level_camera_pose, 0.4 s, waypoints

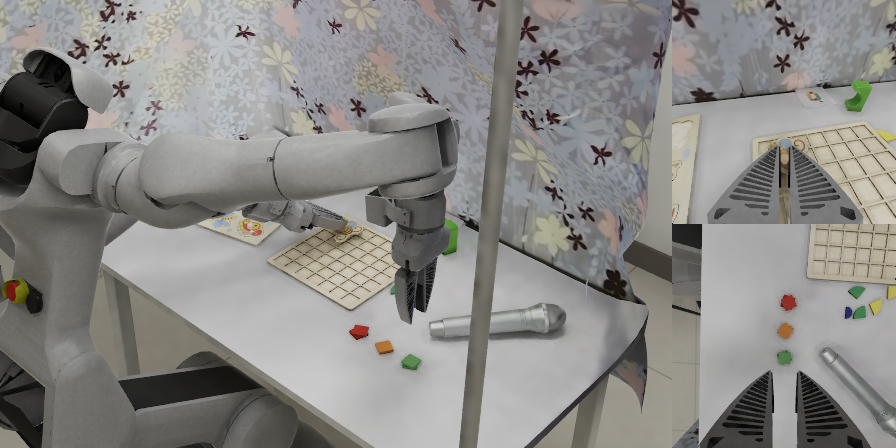R 129 1113 1376, 0 100 0, 64 0 77, 31. L 5 1196 1754, 67 57 47, 58 0 -82, 11. Camera 1235, 0 57 82, 100 0 0
R532778594500600500564500577031 L501799689567557547558500418011

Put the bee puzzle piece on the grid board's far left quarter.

L502801686567557546557500418000
